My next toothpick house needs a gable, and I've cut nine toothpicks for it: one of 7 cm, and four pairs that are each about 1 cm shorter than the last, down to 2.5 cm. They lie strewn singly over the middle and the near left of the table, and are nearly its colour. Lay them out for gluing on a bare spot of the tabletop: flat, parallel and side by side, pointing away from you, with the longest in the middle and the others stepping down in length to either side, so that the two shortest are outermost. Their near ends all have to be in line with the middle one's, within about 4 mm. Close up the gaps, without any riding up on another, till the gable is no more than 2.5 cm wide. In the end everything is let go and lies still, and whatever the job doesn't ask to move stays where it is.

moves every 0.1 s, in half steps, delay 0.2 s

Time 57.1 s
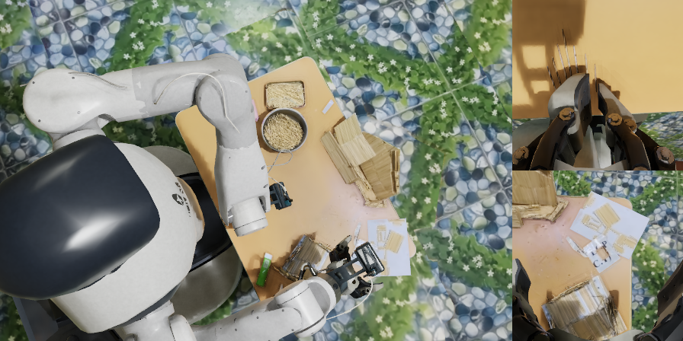C582 R568819244570560539549499413127e459812190 L494856272500600500539500408005e486737327

L458490599501444498516
L443500615502438501510
L441498610501436503500
L443504604499440502500
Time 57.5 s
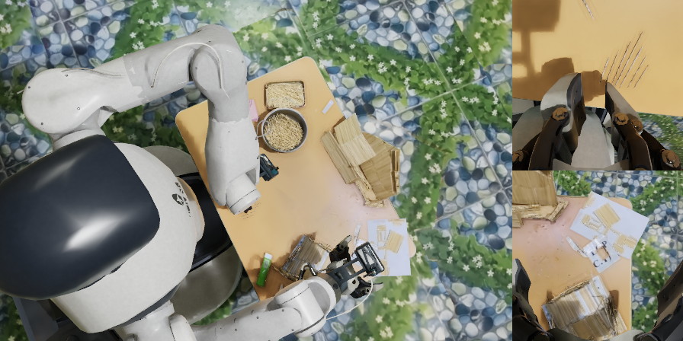C582 R568819244570560539549499413127e459812190 L488853286501600500566499425019e482732340

L448508598500444500500
L460518564501462503500
L476528534501482503500e475526531
L493518512500494500500e488522515
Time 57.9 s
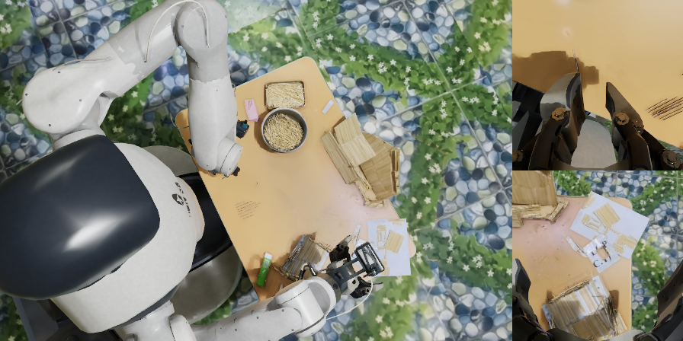C582 R568819244570560539549499413127e459812190 L478854305501600500590499457020e473732357

L499506504
hold
hold
hold
